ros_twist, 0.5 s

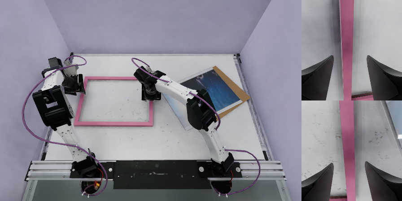R 371 23 55, 38 1 -92, -1 -100 -1, 51. L 415 433 59, 38 -16 -91, 1 -98 18, 54. Camera -156 28 934, 51 0 -86, 0 -100 0

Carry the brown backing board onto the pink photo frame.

right_twist: {linear: {x: -0.046, y: -0.076, z: 0.014}, angular: {x: 0.20, y: -0.04, z: -0.18}}
right_gripper: {position: 0.051}
left_twist: {linear: {x: 0.024, y: -0.124, z: 0.015}, angular: {x: -0.18, y: -0.11, z: -0.18}}
left_gripper: {position: 0.055}
